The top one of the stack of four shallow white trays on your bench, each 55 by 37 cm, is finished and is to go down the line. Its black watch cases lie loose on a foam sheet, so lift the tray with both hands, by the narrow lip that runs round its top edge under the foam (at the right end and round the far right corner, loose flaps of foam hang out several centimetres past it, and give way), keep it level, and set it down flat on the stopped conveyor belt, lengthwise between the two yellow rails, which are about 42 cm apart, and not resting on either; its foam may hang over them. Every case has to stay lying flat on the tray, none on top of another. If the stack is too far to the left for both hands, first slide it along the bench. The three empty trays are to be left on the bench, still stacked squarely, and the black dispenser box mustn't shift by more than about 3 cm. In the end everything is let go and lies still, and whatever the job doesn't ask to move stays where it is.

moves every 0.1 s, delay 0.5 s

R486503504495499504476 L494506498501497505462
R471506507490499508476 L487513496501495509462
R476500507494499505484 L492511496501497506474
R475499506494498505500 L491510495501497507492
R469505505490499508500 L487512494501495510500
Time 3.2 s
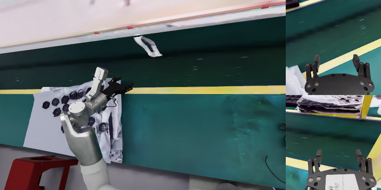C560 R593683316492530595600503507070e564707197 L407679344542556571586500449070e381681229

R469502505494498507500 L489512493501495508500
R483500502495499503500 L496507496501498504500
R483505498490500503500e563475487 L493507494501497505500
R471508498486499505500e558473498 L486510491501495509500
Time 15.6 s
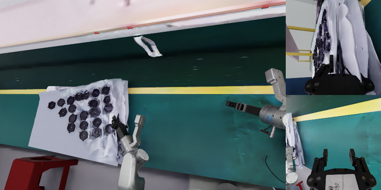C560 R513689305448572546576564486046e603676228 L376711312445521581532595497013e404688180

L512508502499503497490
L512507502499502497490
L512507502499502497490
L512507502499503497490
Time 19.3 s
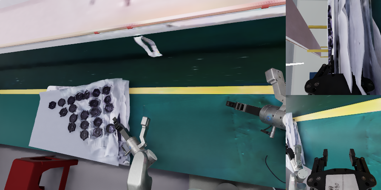C560 R513689305448572546576564486046e603676228 L376711310438503578506600501011e406691182

L524506501499502497490e515505497
L524506501499503497490e517506496
L523506501499503497490
L524506501499503497490
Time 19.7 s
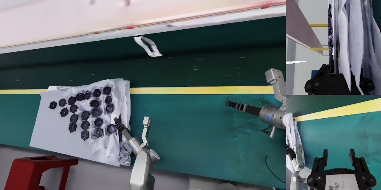C560 R513689305448572546576564486046e603676228 L378711310436501577504600502011e408692183

L524507500499502497490
L524507500499502497490e517504497
L524506501499503498490e519504496
L523506501499503497490
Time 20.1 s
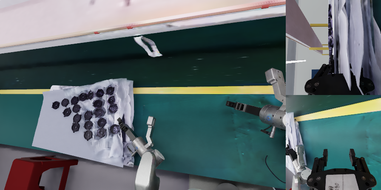C560 R513689305448572546576564486046e603676228 L383711309436502577504600501011e412693182

L518506501499503497490
L517507501499503497490
L518507501499502498490e512502498
L519507501499502498490e514502497
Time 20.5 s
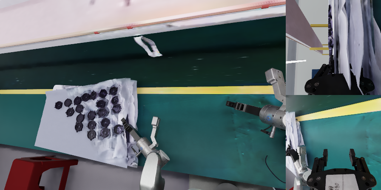C560 R513689305448572546576564486046e603676228 L389711308436502576504600501011e416694182

L515507502499503497490
L514507502499503497490
L516507502499503497490
L517507501499503498490
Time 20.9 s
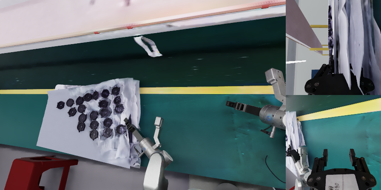C560 R513689305448572546576564486046e603676228 L392711308436502577504600501011e419695181

L516506501499503498490
L514507502499502498490
L511507502499502497490e507501499
L510507502499503497490
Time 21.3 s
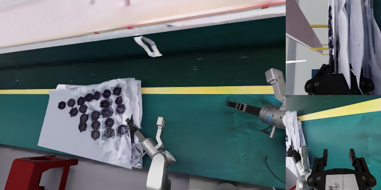C560 R513689305448572546576564486046e603676228 L394711307436502577504600502011e422696180

L509507502499503498490
L509507502498503498490
L509507502498502498490
L509507502499502498490
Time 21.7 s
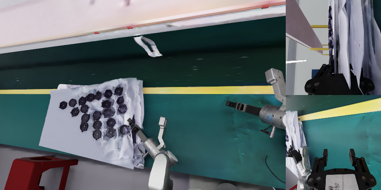C560 R513689305448572546576564486046e603676228 L396711307436501577504600502011e423696180

L509507502499503498490
L509507502499503498490
L509507502499503498490
L509507502499502497490
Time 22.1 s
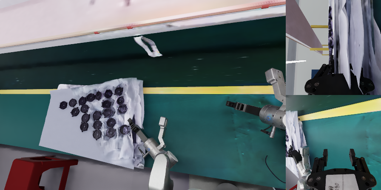C560 R513689305448572546576564486046e603676228 L397711307436501577504600502011e424696180

L509507502498502498490
L509507502498502498490
L509507502499503498490
L509507502499503497490
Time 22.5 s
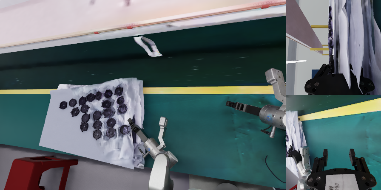C560 R513689305448572546576564486046e603676228 L397711307436501577504600502011e424696180

L512507502497502498490
L516507501495502498490
L521507501496503498490
L524507500498503498490
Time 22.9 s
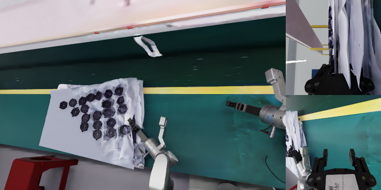C560 R513689305448572546576564486046e603676228 L397711307436501577504600502011e424696180

L524507500499503498490e515501497
L524507500499502497490e517501497
L523507500499502497490
L523507500498502498490
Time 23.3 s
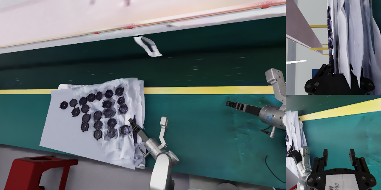C560 R513689305448572546576564486046e603676228 L399711307435503576504600499011e424696180

L523507500498502498490
L523508500499502497490
L523508500499502498490
L522508499498502498490
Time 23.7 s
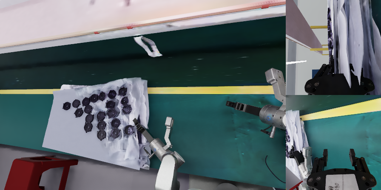C560 R513689305448572546576564486046e603676228 L404710306435503576504600499011e427697180

L519507498498501498490
L519507499e513500498
L513507500e511499498
L512507500
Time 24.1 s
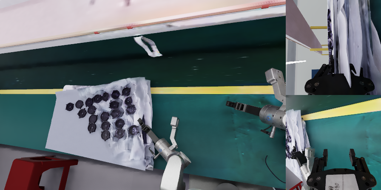C560 R513689305448572546576564486046e603676228 L411710305436503576505600499011e430697180

L513507499
L514507499
L511507500
L510507500
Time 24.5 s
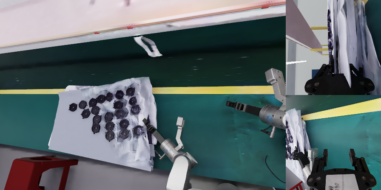C560 R513689305448572546576564486046e603676228 L416710304435504576505600499011e434697180

L511507500
L512507500
L512507500
L509507500
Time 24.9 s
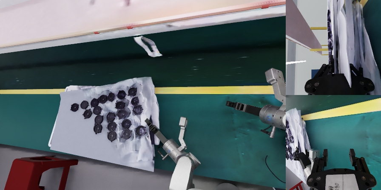C560 R513689305448572546576564486046e603676228 L419711304436504576505600499011e436697180

L507507500
L506507501
L506507501
L506507500
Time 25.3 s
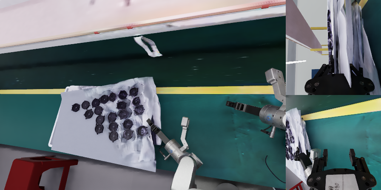C560 R513689305448572546576564486046e603676228 L421710304435504576505600499011e437698180

L506507500
L505507501
L505507501
L505507501
L512505500498508499490
L517503500498513499490
L517502499498513498490
L514502499499509499490
L512503499499507499490
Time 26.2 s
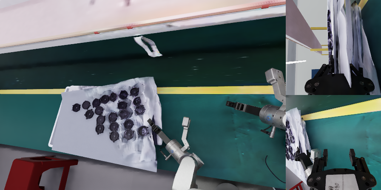C560 R513689305448572546576564486046e603676228 L422710304435504576505600499011e437697180

L511503500499506499490
L511502500499505499490
L512502500500505499490
L512502500500505499490
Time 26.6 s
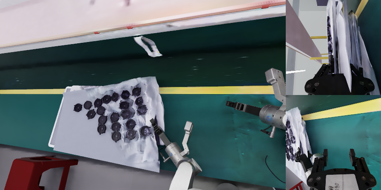C560 R513689305448572546576564486046e603676228 L426710303445505583505600498011e432695177

L510502500499504500490
L506502500499503500517
L504502500499502499517
L503502499500501499513
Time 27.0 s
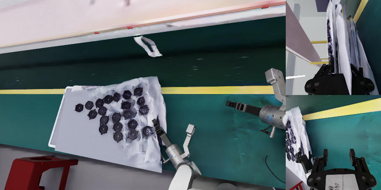C560 R513689305447572546576564486046e603676228 L429710303451505587505600497011e429693175

L501498500
hold
hold
hold
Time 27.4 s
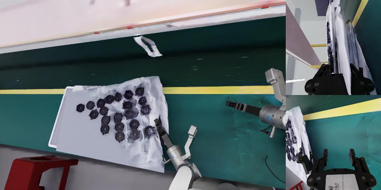C560 R513689305447572546576564486046e603676228 L431711303454506589505600496018e428693174

hold
hold
hold
hold
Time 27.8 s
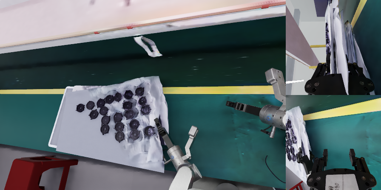C560 R513689305447572546576564486046e603676228 L432711303455506589506600496026e428693174

hold
L513498507500505500500
L525496515500509500500
L519484519500506500500
L509473519500502499500
Re506491501 L505469517
Re506490501 L501471519501501497500
L497472522500500495500
L495469523501499495500
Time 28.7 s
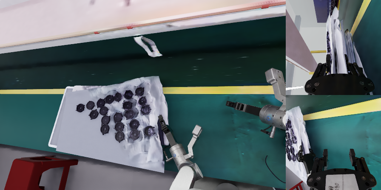C560 R513689305447572546576564486046e603676228 L437710305460506592506600496026e427694176

L491471524501499493500
L487473525500499492500e495514535
L484473525500499492500e491514539
L481474526501500491500
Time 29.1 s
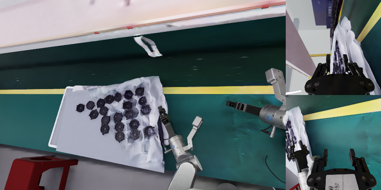C560 R513689305448572546576564486046e604674228 L440699314463509593509599494026e427699184

L476479525500499490500
L473481523500499490500
R499500500 L471484520500499488519e486503532
R497500500 L467488518499498487519e483501531
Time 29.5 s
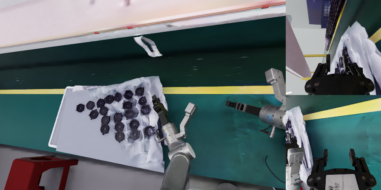C560 R513689305448572546576564486046e604673228 L437690324464515592520598492026e429704195

R497500500 L470489515500498491512
R494500500 L469493513500498490500
R491501500 L466498513498499486500
R491501500 L470497509499498490500
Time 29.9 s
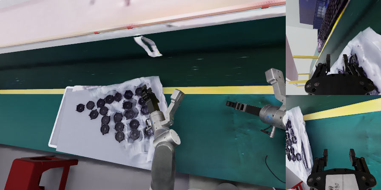C560 R513689305448572546576564486046e604673228 L429683334468523592535593490029e428707208

R488501500500500501500e497499508 L469498507499498490500
R484501500e494500511 L467504507498499485500e490497515
R488501500 L470500505499498490500e490497512
R483502499 L470501502498498490500
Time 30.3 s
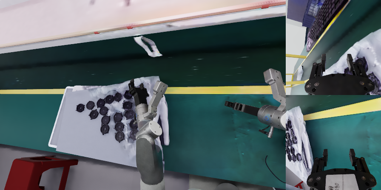C560 R511690305448572546575564486046e603674229 L418681340472530591552585488045e424708217

R477503500 L468505503498499485500
R481502499 L472502502499498491500
R480502500500500501500 L472504499498498490500e485495506
R474504501e485503517 L468506499498499484500e479493507
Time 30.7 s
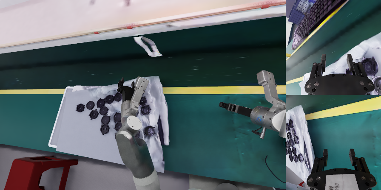C560 R506690305447571546575565486046e601674233 L407681343478537590566574486045e423707224

R480503498e491499513 L471503498499498491500
R480502500 L473504496498498491500
R473503502500500501500 L471507495497500485500
R465505498 L461506493497498482500e471489500
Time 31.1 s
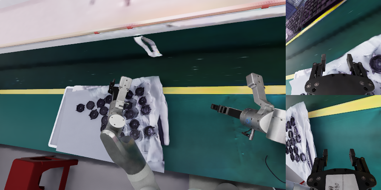C560 R499691305447571546575565486046e597677238 L397682344484543589578561485045e420706228

R466506499 L462506492498498482500e467487495
R466505499500499501500 L460508488496498484500
R467505499e478498517 L463508487496498483500
R467506499e478496518 L464505486497498483500
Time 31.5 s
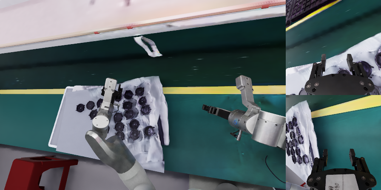C560 R490692305447571546574566486046e591678243 L387684343493548588588545483045e414704230

R467505500500500501500 L466504485498498482500e471483490
R466506499 L466503484497498482500e468480485
R466506499 L463506480495498483500
R466506499e475494515 L466503480496499482500
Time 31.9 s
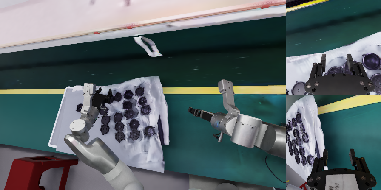C560 R476694304445570546573567486046e581680250 L373687340505552585596520482045e403699230

R466506499e477491515 L467501480497499482500
R467507500500500501500 L466502478496498483500
R467506499 L467502477496498484500
R480505499 L479502484497499491500
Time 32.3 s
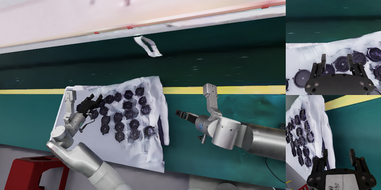C560 R463696304444569546572568486046e571680256 L361688334518552584598493483045e393693228

R483504499e489490508 L482502486497499492500
R483505501e489488509 L483500486498500490500e482473487
R482504500 L481501485497499491500
R486503500 L485503488496499494500
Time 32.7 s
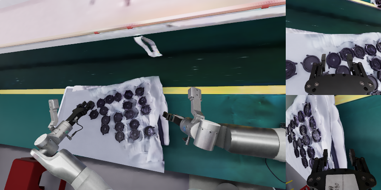C560 R450698304443568546571569485046e561678261 L349687327531548582593467484045e382683223

R489502500 L489501491498500495500
R491502501 L491501492498500496500
R492502500e496493504 L491502492498500496500
R493501500501500501500e497493505 L493501494498500497500
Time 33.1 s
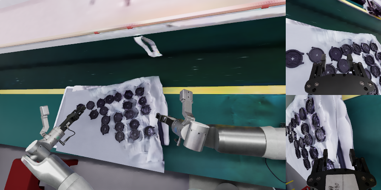C560 R443700304443568546571569485046e556676263 L343686322537544582588455484045e376675219

R494501501 L494503494497499498500
R495502500 L495501495499500497500
R495501501 L495500495500500497500e494483498
R494501501 L494503494498500498500
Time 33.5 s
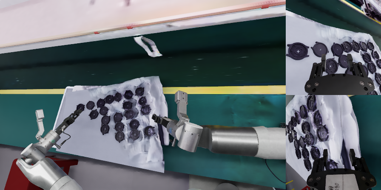C560 R438701304443569546571569485046e552676264 L338686319540543581584447486045e372667217

R496501501 L496503496
L498502499
hold
hold
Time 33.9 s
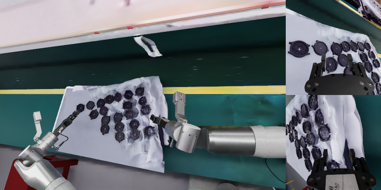C560 R436702304443568546570569486046e550674265 L335685317543541581581442486045e369661216

hold
hold
R495507502
R491513504
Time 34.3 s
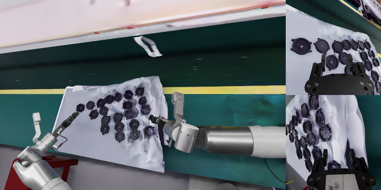C560 R435702304443568546570570486046e549674265 L334686316543541580580441487045e368658216

R493512502
R494509501
R492508501
R493509501
R494507500
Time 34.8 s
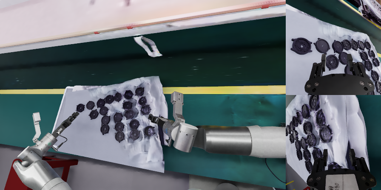C560 R433703305442567547570570486046e548674265 L334686316543541580580441487045e368658216

R497505500
R496505500
R496506500
R495506499
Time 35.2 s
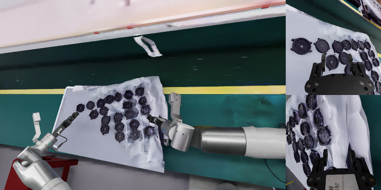C560 R430707306443567547570570486046e546675264 L334686316543541580580441487045e368658216

R496505500
R498503500499500500460
R500501499499500500460
R500500499499500500467
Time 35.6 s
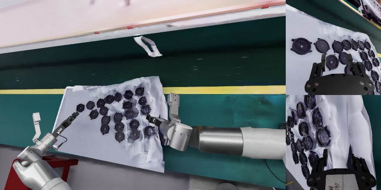C560 R429709306443567547570570486046e544676264 L334686316543541580580441487045e368658216

R500500499500500500470
R500500499500500500470
R500500499500500500470
hold
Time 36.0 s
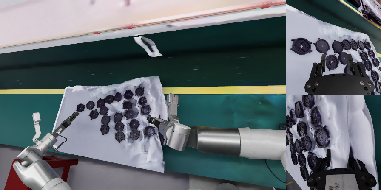C560 R427710307443568546570570486032e543676264 L334686316543541580580441487045e368658216

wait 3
R505500499500500500505
R511500498
R518501499
R521500499 Le498492496
R524500499 Le497490495
R527500498 L499505497497500501500
R528500498
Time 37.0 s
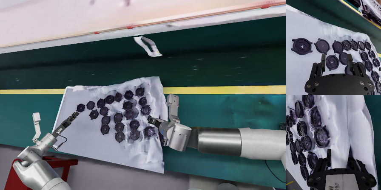C560 R428710306443568546570570485031e543676263 L334686316543541580580441487045e368658216

R527501498 L501498501
R527502498 L500501501
R500500500 L500500500
R500500500 L500500500
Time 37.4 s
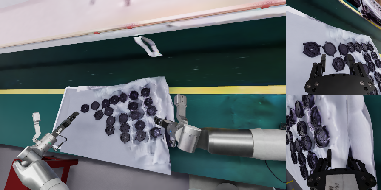C560 R437710304442568546570570486028e552677263 L334686316544542580580441487045e367655215

R502499499
R506501502
hold
hold
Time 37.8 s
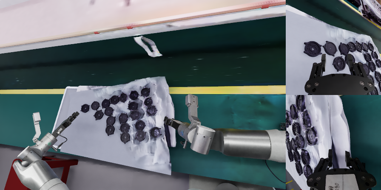C560 R446710303443568546571569486026e561677261 L334686316544542580580441487045e367655215

hold
hold
hold
R499500500502499508500
